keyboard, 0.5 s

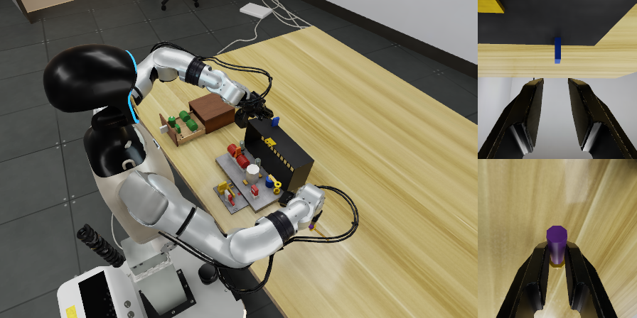R 175 724 404, 11 97 21, 58 -24 78, 13. L 87 604 696, 61 70 37, -54 2 84, 24. Camera 790, 0 76 65, 100 0 0

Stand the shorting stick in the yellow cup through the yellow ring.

R> a36 r62 w70 i25 e15 j23 x13
